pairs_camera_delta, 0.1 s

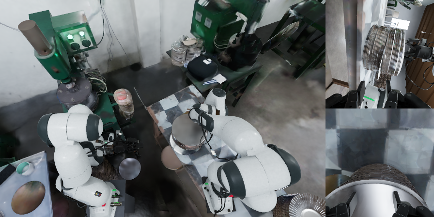R 256 103 1172, -6 52 85, 48 76 -43, 65. L -138 235 1152, 98 -5 19, 10 -70 -71, 40. Camera 1211, 0 -51 -86

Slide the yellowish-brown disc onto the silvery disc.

R: position x=+3 y=+21 z=+11 rotation rx=-1.7 ry=-1.0 rz=-0.9 grip=-1 | L: position x=+41 y=+18 z=+7 rotation rx=+2.9 ry=+1.7 rz=+1.3 grip=+1
